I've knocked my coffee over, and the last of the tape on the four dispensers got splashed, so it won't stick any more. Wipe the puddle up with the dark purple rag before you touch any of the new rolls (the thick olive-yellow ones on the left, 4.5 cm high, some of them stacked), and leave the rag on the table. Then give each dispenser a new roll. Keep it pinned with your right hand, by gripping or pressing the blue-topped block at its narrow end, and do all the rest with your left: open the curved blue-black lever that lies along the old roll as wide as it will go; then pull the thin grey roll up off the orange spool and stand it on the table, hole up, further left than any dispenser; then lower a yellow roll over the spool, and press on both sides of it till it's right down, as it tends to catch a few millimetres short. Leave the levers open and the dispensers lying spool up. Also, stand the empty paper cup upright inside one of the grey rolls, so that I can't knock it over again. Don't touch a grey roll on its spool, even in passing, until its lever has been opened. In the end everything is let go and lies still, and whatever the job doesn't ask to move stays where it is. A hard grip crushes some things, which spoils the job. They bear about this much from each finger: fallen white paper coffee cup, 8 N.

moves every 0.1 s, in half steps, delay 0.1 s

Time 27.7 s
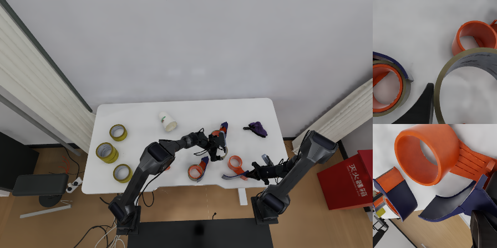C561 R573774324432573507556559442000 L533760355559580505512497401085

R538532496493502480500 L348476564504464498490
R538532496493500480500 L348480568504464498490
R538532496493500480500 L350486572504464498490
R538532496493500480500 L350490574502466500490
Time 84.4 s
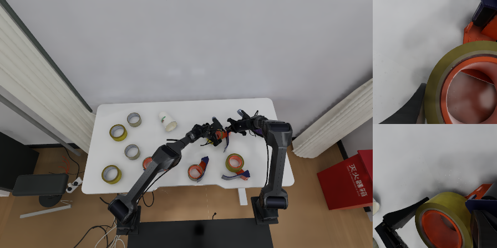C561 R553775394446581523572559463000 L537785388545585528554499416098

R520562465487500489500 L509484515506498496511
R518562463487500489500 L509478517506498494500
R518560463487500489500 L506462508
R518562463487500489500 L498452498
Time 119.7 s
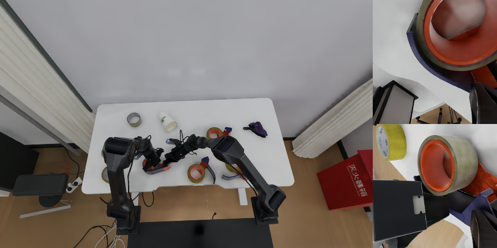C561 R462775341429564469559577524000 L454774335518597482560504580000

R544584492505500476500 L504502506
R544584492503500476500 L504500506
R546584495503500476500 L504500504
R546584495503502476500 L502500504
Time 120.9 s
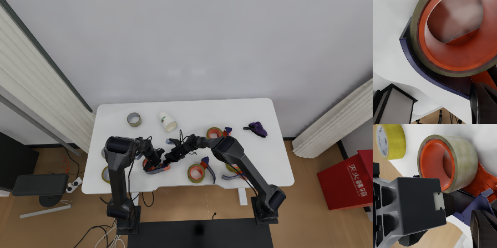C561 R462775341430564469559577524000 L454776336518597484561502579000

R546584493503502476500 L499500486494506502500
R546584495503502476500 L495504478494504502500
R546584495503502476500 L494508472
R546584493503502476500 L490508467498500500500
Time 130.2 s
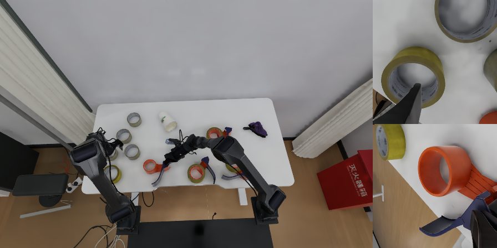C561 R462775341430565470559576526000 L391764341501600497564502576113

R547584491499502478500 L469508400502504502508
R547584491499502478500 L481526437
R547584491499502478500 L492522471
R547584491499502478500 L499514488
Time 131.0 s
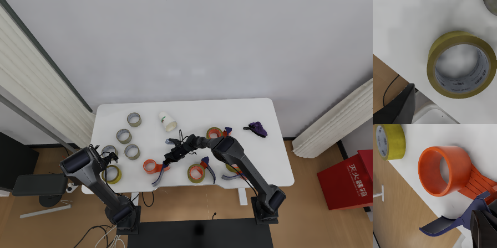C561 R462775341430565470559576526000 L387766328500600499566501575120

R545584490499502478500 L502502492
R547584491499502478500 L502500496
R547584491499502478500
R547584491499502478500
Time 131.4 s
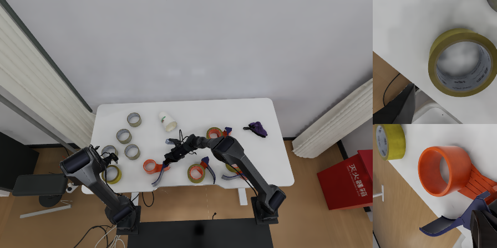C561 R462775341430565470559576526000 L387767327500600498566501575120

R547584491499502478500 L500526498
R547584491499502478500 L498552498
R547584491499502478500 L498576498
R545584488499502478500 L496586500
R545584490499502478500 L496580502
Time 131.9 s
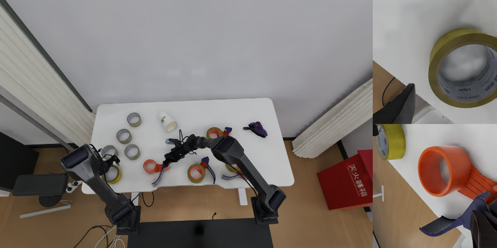C561 R462775341430565470559576526000 L387777326501600497566501575120

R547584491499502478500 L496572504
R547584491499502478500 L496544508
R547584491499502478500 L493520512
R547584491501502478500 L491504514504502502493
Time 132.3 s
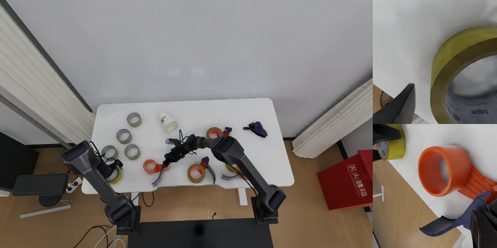C561 R462775341430565470559576526000 L388786325501600497565502576120

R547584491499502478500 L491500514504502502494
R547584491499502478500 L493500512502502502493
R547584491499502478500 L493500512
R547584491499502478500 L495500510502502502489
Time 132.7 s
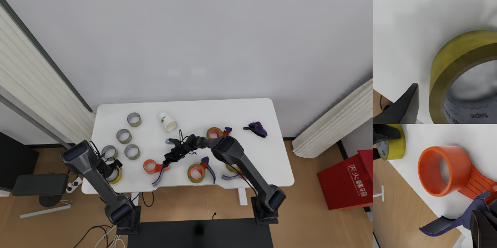C561 R462775341430565470559576526000 L387786326501600498565501576112

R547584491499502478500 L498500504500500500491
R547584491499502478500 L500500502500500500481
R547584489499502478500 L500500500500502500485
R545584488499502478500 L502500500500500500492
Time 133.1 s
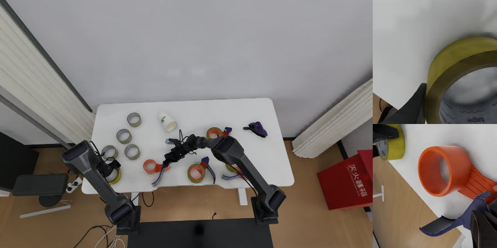C561 R462775341430565470559576526000 L386786326500600498565501576097

R545584488499502478500 L502500500500500500492
R547584491499502478500 L502500498500500500492
R547584491499502478500 L502500498
R547584491499502478500 L500500500
R547584491501502478500
R547584491499502478500
R547584491499502478500
R547584491499502478500 L502476500
R547584491499502478500 L502452500
R547584491499502478500 L534430504500498500467
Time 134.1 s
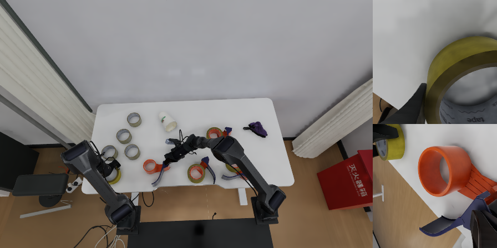C561 R462775341430565470559576526000 L386784327499600499566501575097

R547584491499502478500 L568418508
R547584491499502478500 L608430512498496498490
R547584491499502478500 L631446513496494498490
R547584491499502478500 L639456516496492498490
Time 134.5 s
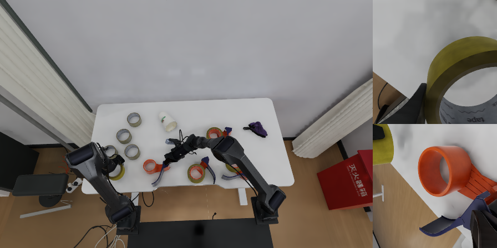C561 R462775341430565470559576526000 L400773330499600500566501575097

R547584489499502478500 L641458516498490498490
R545584488499502478500 L639458516498488500490
R547584491499502478500 L639458516498488500490
R547584491499502478500 L623470515498490500490
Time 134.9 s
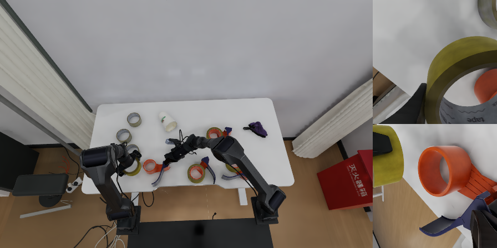C561 R462775341430565470559576526000 L424767334500600499563501577097

R547584491499502478500 L607480518498490500490
R547584491499502478500 L571504520500492500490
R547584491499502478500 L543526518500494502490
R547584491499502478500 L518526509
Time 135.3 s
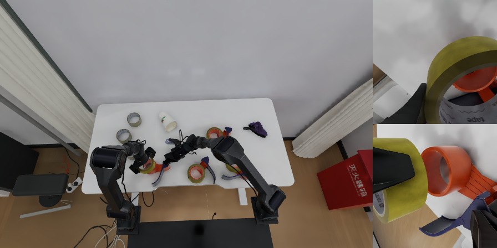C561 R462775341430565470559576526000 L439767336500600497561503579097

R545584488499502478500 L508514508
R545584488499502478500 L501500510
R547584491499502478500 L501498510
R547584491499502478500 L499498510
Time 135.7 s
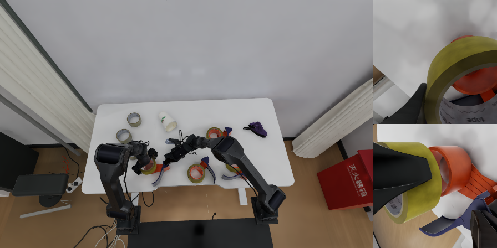C561 R462775341430565470559576526000 L439769336499600496561504579097

R547584491499502478500 L500498508
R547584491499502478500 L500498506
R547584491499502478500
R547584491499502478500
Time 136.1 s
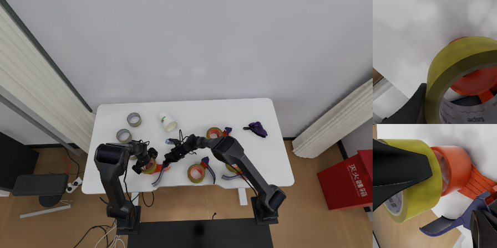C561 R462775341430565470559576526000 L439768337499600497560503580097

R547584491499502478500
R547584489499502478500
R545584488499502478500 L508512504
R547584489499502478500 L516526509
R547584491501502478500 L514534507
R547584491501502478500 L510532505
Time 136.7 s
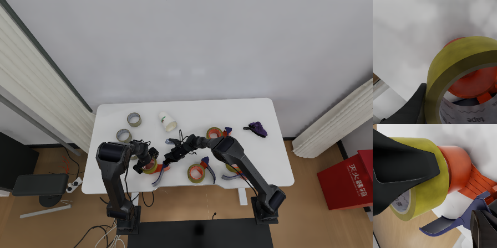C561 R462775341430565470559576526000 L441772338499600497560503580097

R547584491499502478500 L504530500
R546584493499502476500 L502530500
R547584491499502478500 L502520500
R547584491499502478500 L502510500
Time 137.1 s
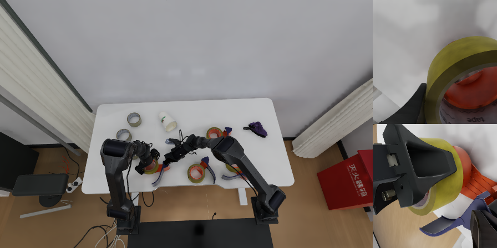C561 R462775341430565470559576526000 L441776338499600497560503580097

R547584491501502478500
R547584491501502478500
R547584491501502478500
R546584493501502478500
R546584493501502478500
R546584493501502478500
R546584493501502478500 L500520500
R546584493501502478500 L500538500
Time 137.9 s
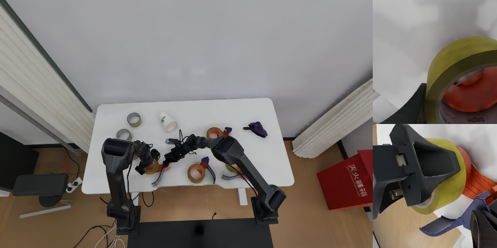C561 R462775341430565470559576526000 L441777338499600497560503580097

R546584493501502478500 L500544500
R546584493501502478500 L500540500
R546584493499502478500 L500530496
R546584493501502478500 L498520492498500500490
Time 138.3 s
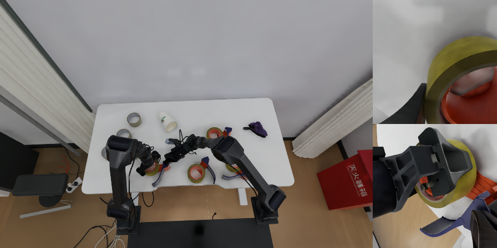C561 R462775341430565470559576526000 L441784338498600497560503580097

R547584491499502478500 L499518486494500500490
R547584491499502478500 L499518482492500500490
R549584491499502478500 L500504494498500500514
R547584489499502478500 L504494504502500500511
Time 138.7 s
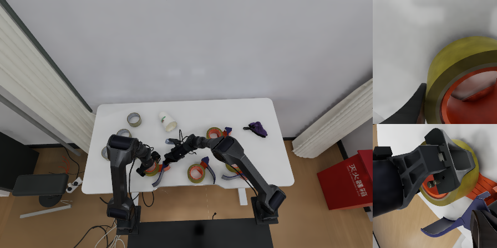C561 R462775341430565470559576526000 L441785338499600497560503580098

R547584489499502478500 L504496504502500500511
R547584489499502478500 L502496504
R549584491499502478500 L500474502
R549584491499502478500 L500452502
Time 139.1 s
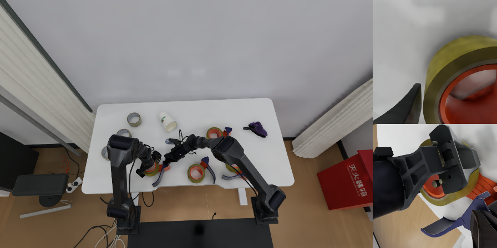C561 R462775341430565470559576526000 L441784338499600498560502580108

R547584489499502478500 L500434500
R547584489499502478500 L498430492
R547584489499502478500 L499450490
R547584489499502478500 L501474488
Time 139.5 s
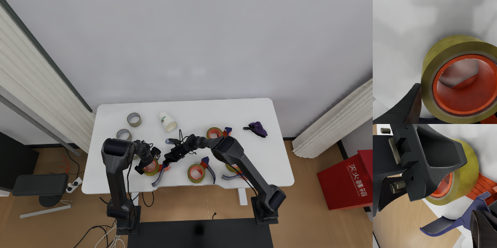C561 R462775341430565470559576526000 L441774340499600501560500580109

R547584491499502478500 L499492484494500500470
R547584491499502478500 L499498484494500500470
R547584491499502478500 L499514486496500500482
R547584489499502478500 L499530488
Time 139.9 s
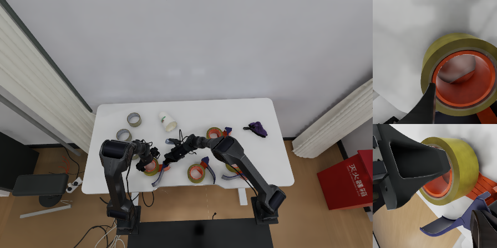C561 R462775341430565470559576526000 L442773340499600500560501580079

R547584489499502478500 L497534486
R547584489499502478500 L497528486
R547584491499502478500 L497520482494500500500
R547584491499502478500 L495518478492500502500
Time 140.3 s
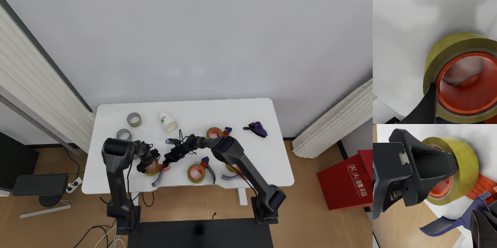C561 R462775341430565470559576526000 L442777339499600498560502580079

R547584491499502478500 L495516480492500502500
R549584489499502478500 L495512484
R549584489499502478500 L495512484
R549584489499502478500 L495512486
R547584489499502478500 L497512486
R547584489499502478500 L497512486
R547584489499502478500 L497510486
R549584489499502478500 L497510486
R549584489499502478500 L498500494498500500500
R549584489499502478500 L500488502502500500500
R520528493494502492500 L498464502
R494470496492502506500 L498438500
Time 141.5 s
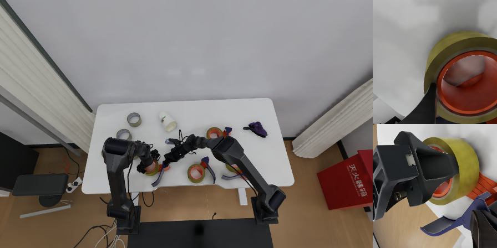C561 R462775341430565470559576526000 L442777339499600498560502580079

R504454496490502503500 L514426535506506504504
R516438499492502502500 L530428570509512511500
R558428503498504494500 L548444613517516517509
R598432505505504484500 L557458637523520521507
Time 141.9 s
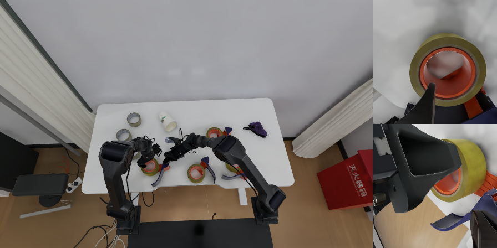C561 R463766341429563470559577523000 L446766349495600503565500576085

R636448507509506474500 L558472643525520523509
R654462512514510469500 L556478643523520525506
R663470515516512467514 L556478643523520525509
R664474513518512467512 L556478645523520525507
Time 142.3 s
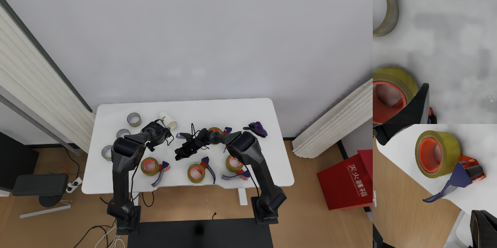C561 R485757342437574477570567525003 L457764373484597518574499567096

R664474513518512465520 L555478639523520523509
R664474511516510465512 L551476633523520523506
R666472511516510465519 L538478606517516519505
R668472511516512465513 L529480584513514517500
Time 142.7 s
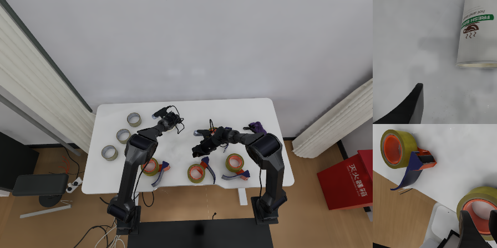C561 R510750345450586489581551527030 L466762396477592532581500559105

R668472509518512465519 L513486547507508510500
R668472509518512465513 L505488522504504506500
R666472507516512465519 L498490506
R666472507516512465513 L498490504
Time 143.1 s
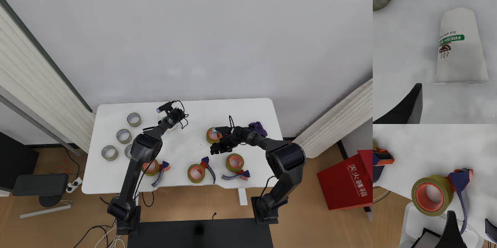C561 R536744348465594502591533526055 L468762401475590535582501557106

R666472505514512465519 L498488504
R666472499512510465513 L498488504
R660474497510510464517 L500490504
R652476496510510466511 L502490504
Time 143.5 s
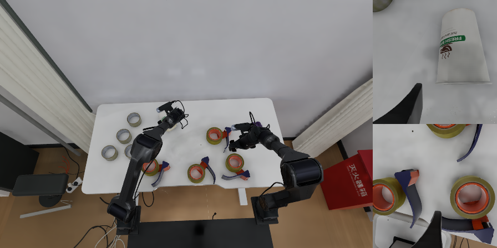C561 R562738350482598514596514523078 L468762401474590535583502556106

R623482493508508472511 L502492504
R597486491505506478506 L500494502
R557496489501502488500
R531502490498500492500
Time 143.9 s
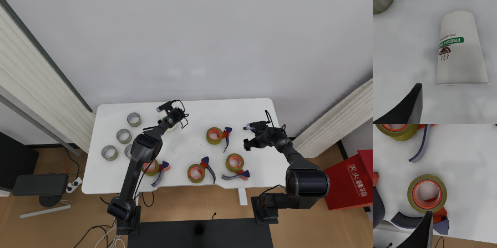C561 R578735351494598520598502519089 L468761401474590535583502556106

R515506489
R511506489
R509506486
R509506486
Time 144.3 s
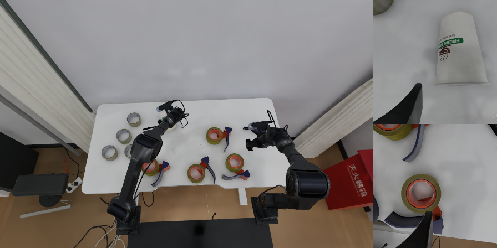C561 R579735351495598520598501520089 L468761402474590536583502556106

R507504490
R504502494
R502502498
hold
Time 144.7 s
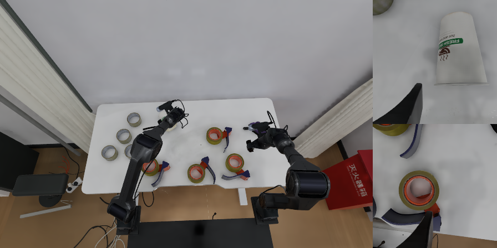C561 R580735350496598519598500520089 L468760402474590536583502556106

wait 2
L493522510
L487544519
L478578537
L471604549
L469604548
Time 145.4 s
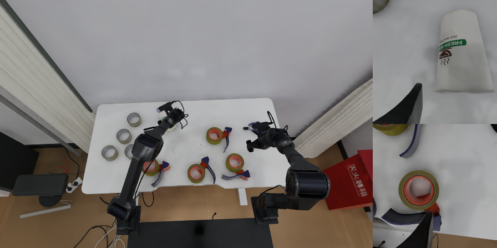C561 R580735350496598519598500520089 L466770405473590535583503556106

L472594543
L478570535502502500495
L488552527502502500495
L495528518502502498495
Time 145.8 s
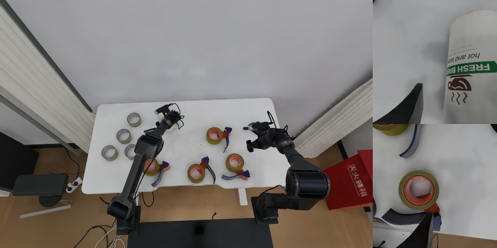C561 R580735350496598519598500520089 L461783410472590534583504556102

L499514512502502498495
L500506508502500498495
L502506506502500498495
L500506504500500498495
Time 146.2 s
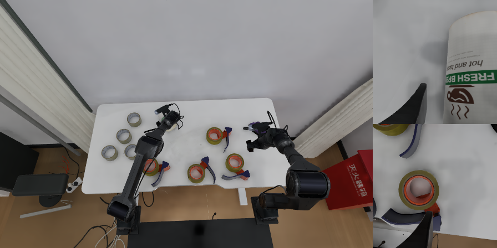C561 R580735350496598519598500520089 L460784411473590535583504555096

L500506504500500498495
L500506504500500498495
L500504502500498498495
L502502500500498498495
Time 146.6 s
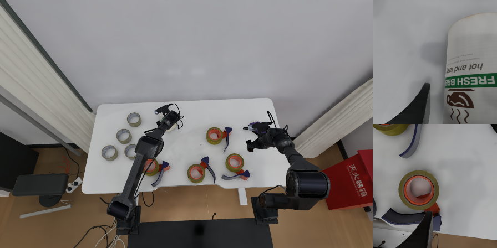C561 R580735350496598519598500520089 L460785412473590535583503555089

L502500498500498498495
L502500500500500500495
L500500500500500500495
L500500500500500500495
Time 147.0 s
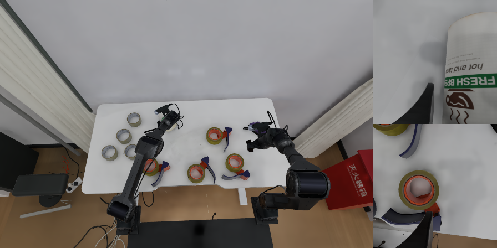C561 R580735350496598519598500520089 L460785412473590535583503555083

L500500498500500500495
L500500498500500500495
L500500498500500500495
L500500498500500500495
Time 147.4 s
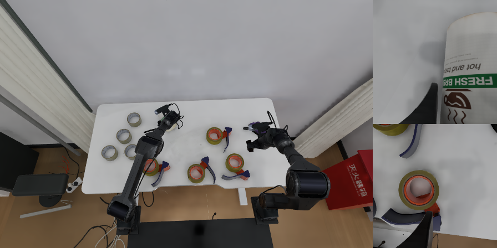C561 R580735350496598519598500520089 L460785412474590536583503555076

L500500498500500500495
hold
hold
hold
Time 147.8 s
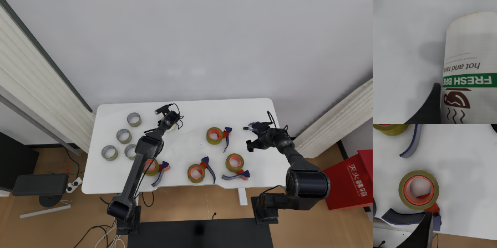C561 R580735350496598519598500520089 L460785412474590536583502555073

hold
L498472500
L496444500500498500500
L473410488499484484500
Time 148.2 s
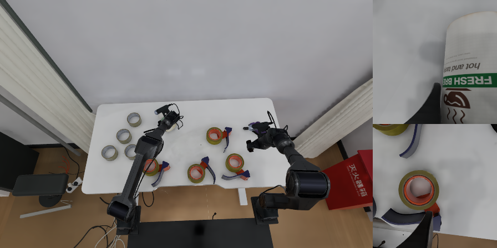C561 R580735350496598519598500520089 L460783412474590536583502555072

L447386477500468466500
L420392464499452450500
L400408461501442440500
L396430452501438436500
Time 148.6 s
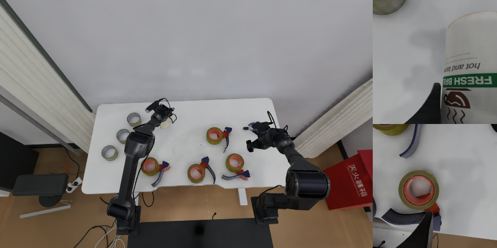C561 R580735350496598518598500520089 L450765406487594530567486573072

L401442447502438434500
L403452441504438434500
L403458439504438434500
L402466433506438434500
